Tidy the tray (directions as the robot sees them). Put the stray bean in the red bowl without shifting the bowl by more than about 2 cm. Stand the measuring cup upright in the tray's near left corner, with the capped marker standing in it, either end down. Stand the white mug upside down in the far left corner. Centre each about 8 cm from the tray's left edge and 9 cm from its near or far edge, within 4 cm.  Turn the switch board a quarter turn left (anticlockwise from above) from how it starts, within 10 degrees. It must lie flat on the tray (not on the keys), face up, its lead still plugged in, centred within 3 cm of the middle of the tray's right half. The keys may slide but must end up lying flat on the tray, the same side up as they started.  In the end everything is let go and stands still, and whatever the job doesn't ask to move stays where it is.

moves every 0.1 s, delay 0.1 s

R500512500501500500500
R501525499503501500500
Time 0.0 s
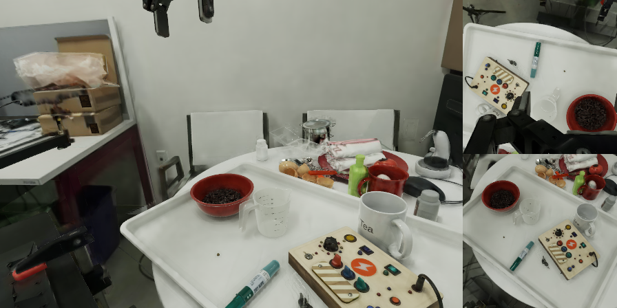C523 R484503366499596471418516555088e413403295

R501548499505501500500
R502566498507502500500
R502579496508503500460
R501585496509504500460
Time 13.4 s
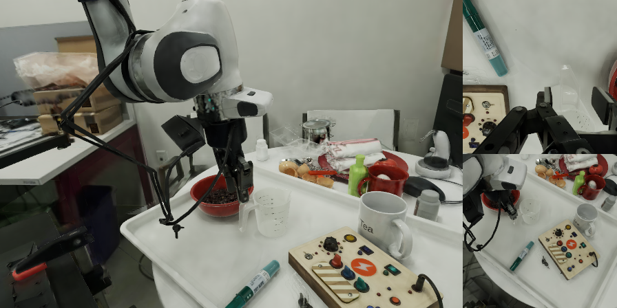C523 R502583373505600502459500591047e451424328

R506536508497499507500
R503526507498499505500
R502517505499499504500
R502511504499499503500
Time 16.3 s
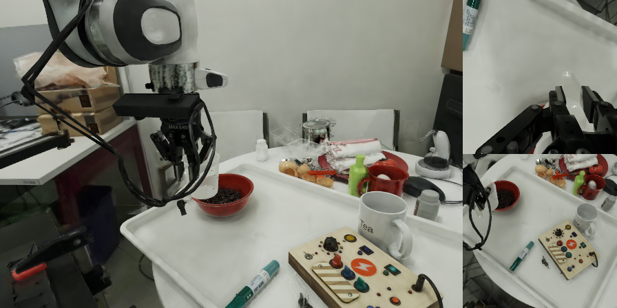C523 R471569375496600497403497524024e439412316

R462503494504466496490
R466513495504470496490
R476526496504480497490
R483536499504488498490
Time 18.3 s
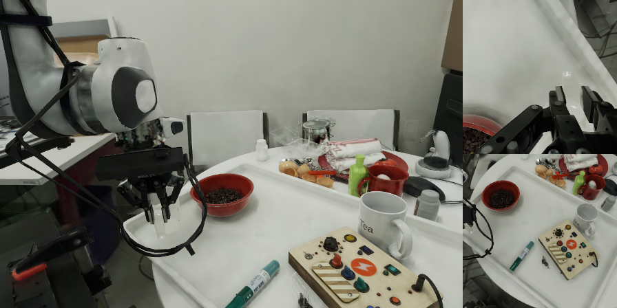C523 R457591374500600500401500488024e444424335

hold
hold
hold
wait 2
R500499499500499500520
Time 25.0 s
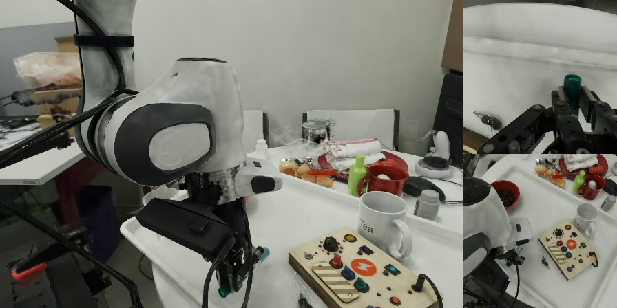C523 R493595337499599490419505559020e458428324

R471437530474491511490
R470438533471490511490
R471440536469488510490
R473442538468487510490
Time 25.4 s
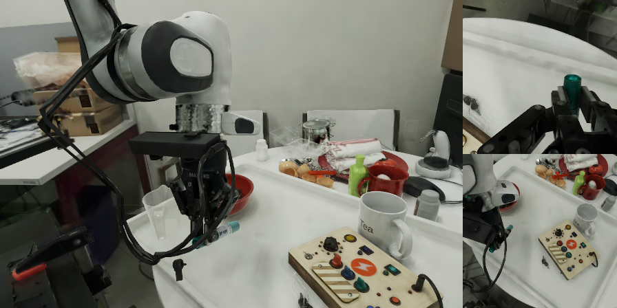C523 R481578347489592464411507546020e442419328

R474446539467487509490
R477449539467487509490
R479455538468488508490
R481461538469488507490
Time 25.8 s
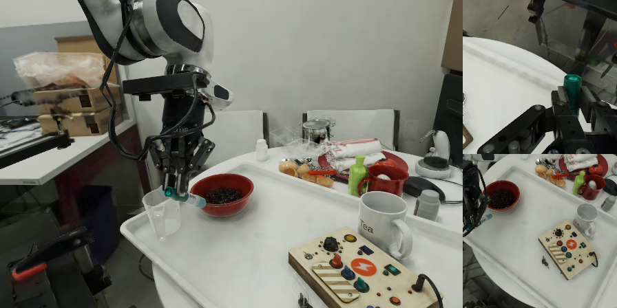C523 R470562359486576436405507529020e436421335

R483468538470488507490
R483472539471488508490
R484479541473488507490
R484485543475489507490
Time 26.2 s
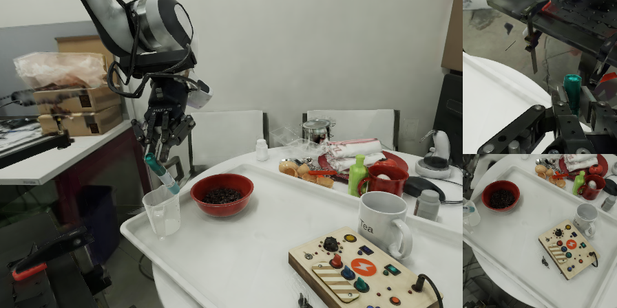C523 R460553369488555418401503516020e434431347

R485494541479490505490
R486501540481491504490
R494502528487494501490
R502500519491497499490
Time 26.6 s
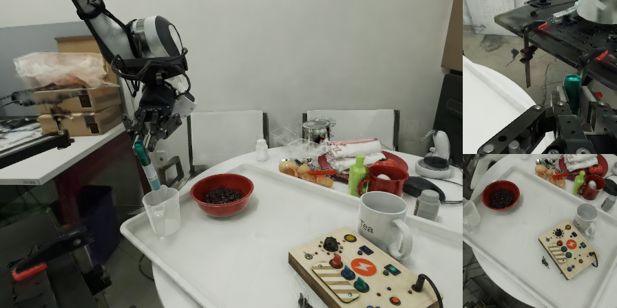C523 R453553379493540409400498507020e432443357

R508496510494498498490
R511491506496499498490
R511488504497499498490
R510488503497500498490
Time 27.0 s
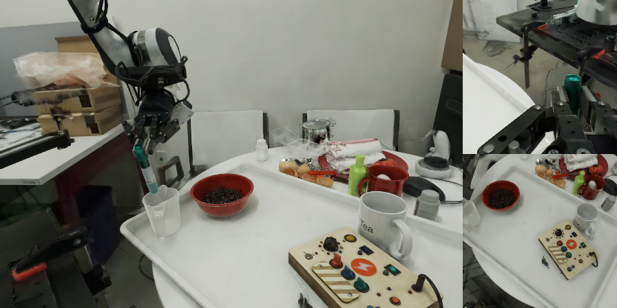C523 R453554381494538408400498506020e432449361

R507492502498500498490
R504497501
hold
R499502499
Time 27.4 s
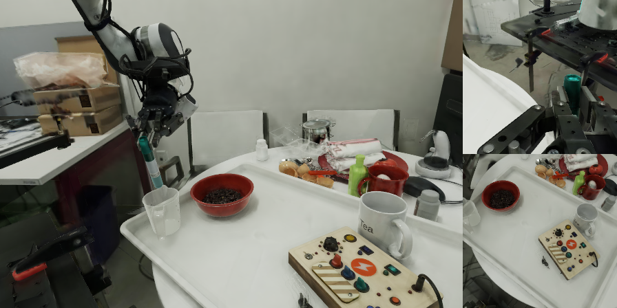C523 R455552381495536407400499506020e433450361

R498501499
hold
hold
hold
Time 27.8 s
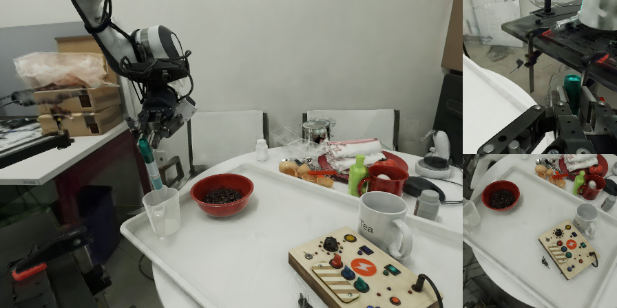C523 R455553381495536407400499505020e433451362

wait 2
R499512500
R499524501
R498542502
R498558503
R498565505
R498566505
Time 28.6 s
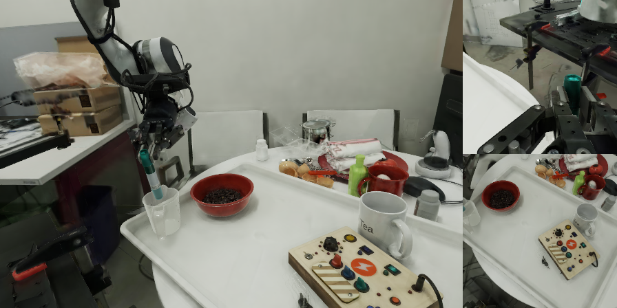C523 R454563380495535406400499505020e433457364

R499554506
R500543507
R501527507
R501517508503500499490
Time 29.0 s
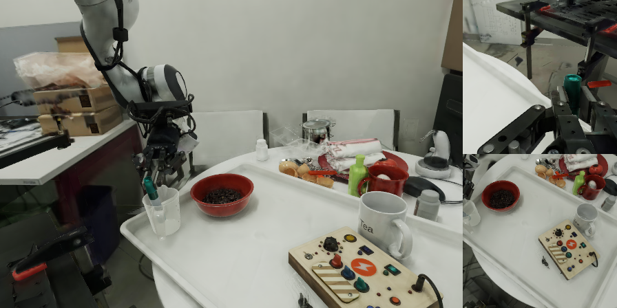C523 R453575380495533406400499505020e434466366

R501510507503500499490
R501508506503500499490
R501507504502500499520
R501507503502500499520
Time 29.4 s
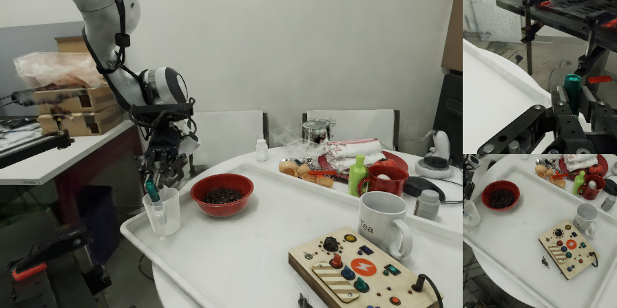C523 R454576382495534406400499505020e434468367

R500507502502500499520
R500507501502500500512
R500491503
R500475505
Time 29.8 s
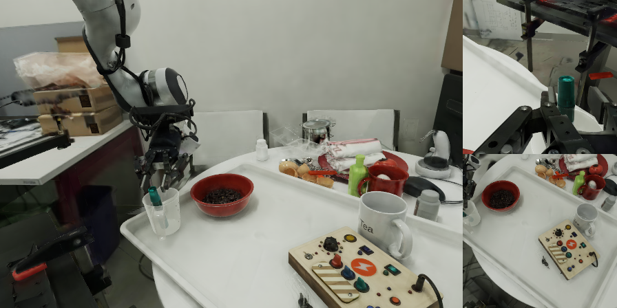C523 R454577382495536407400500505040e434467367

R500456508507500500525
R500439510514500499525
R499438507517500499522
R497444501519501500512
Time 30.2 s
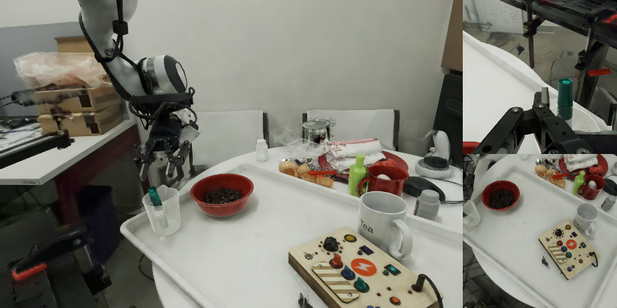C523 R455568388496545411400501505062e434459364

R496461492513501500500
R494478485507501501500
R493491484503501501500
R492499486
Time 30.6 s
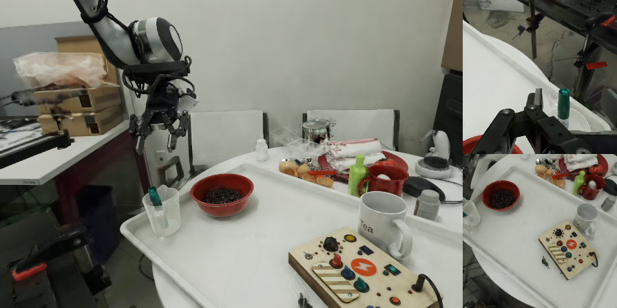C523 R456559389496554416400501505065e434446359

R493500489
R494497492
R495494494
R496493497
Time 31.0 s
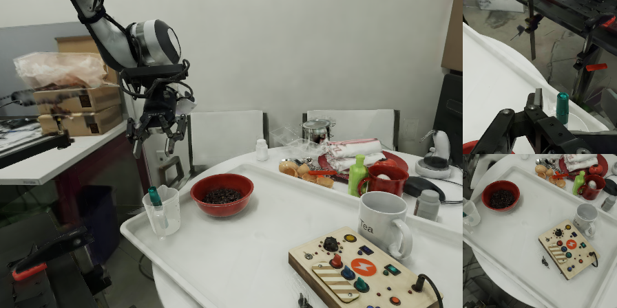C523 R455560386496554416400501505065e433444358

R497495499
R499497500
hold
R500502500
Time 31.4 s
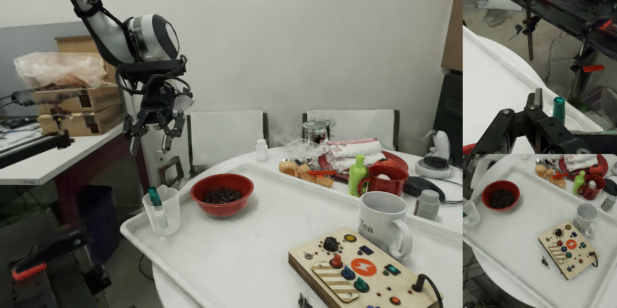C523 R454558386495555417400500506065e433442356

R500503500
R500503501
R501502501
R501502502
R501502502
R501502502
R501502502
R501503502e501504502
R502504501500501503500e503504502
R505505501501502506500e506504501
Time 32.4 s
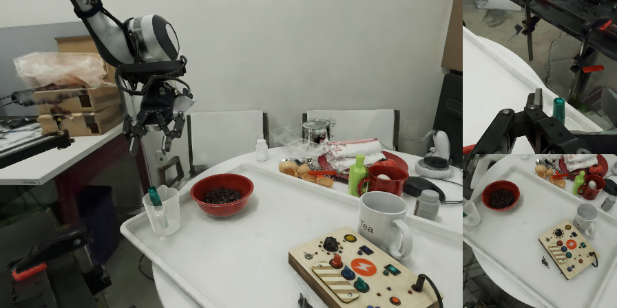C523 R454559386494555417400500506065e434442356

R508507500503504510500e509504499
R513509499506505514500e513503497
R517511498508505518500e516503496
R521512498510506521500e518503495
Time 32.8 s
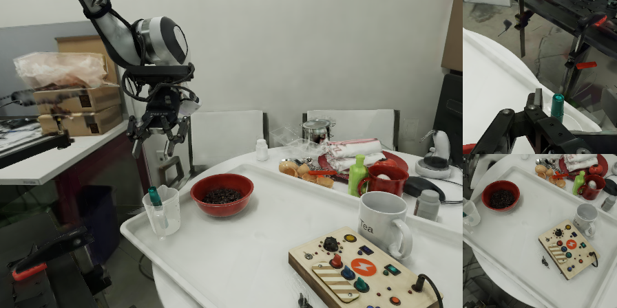C523 R456561386484557420401490512065e437443356

R523513498513507522500e520504494
R527515499516507523500e522504493
R531516500519507523500e524505491
R535516501523507523500e526505490
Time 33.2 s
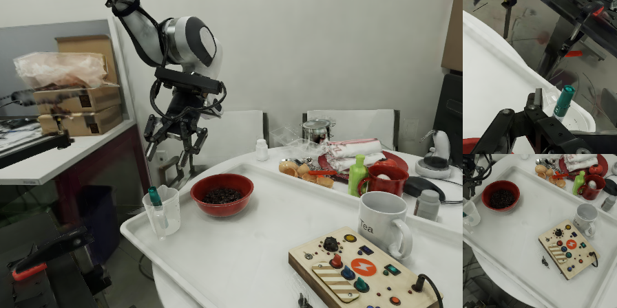C523 R464566385461563433409464518065e445444353

R541516502526508521500e527505488
R547515502529508519500e527505487
R554514501531507516500e528506485
R560513499533506512500e528506484
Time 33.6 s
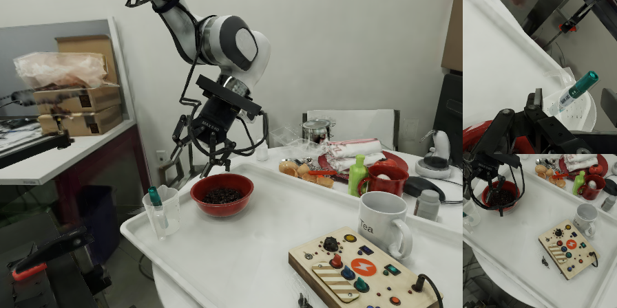C523 R476571385444569455418445516065e452445349

R566512497535506508500e527506482
R571511494536506504500e527505481
R576509489536505500500e526505480
R581508483535504495500e525505479
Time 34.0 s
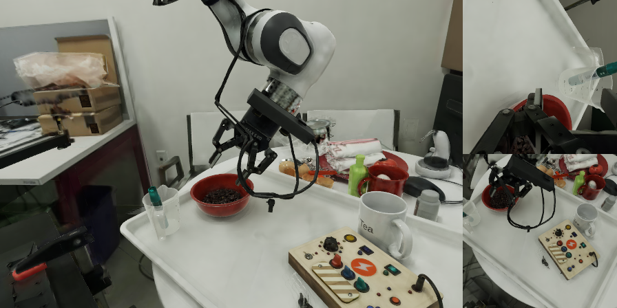C523 R497574384436576488423436504065e461446342

R584506478534503490500e524505479
R586504472532503486500e522505479
R586501466529502483500e521505478
R584499460526501481500e519505478
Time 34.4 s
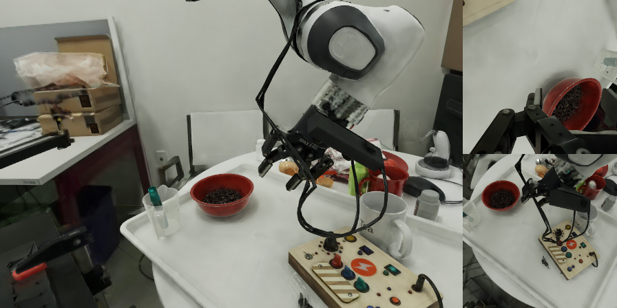C523 R528575373448583522415449490065e469447334

R582497456523500479500e518505479
R578496453519500478500e516505480
R573495451516500477500e514505481
R567495450513499477500e513504482
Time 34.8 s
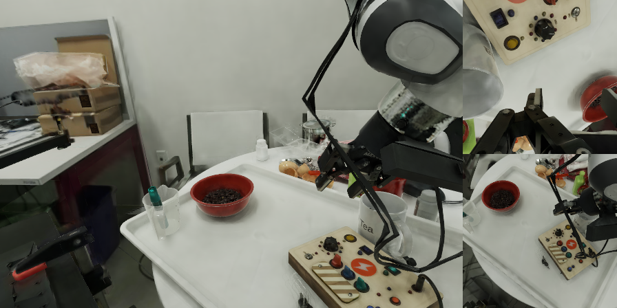C523 R549574360465585540406468487065e474448328

R559494451510498478500e511504484
R552494454507498480500e509504486
R544494460505498482500e507503489
R536494467504497484500e506503491
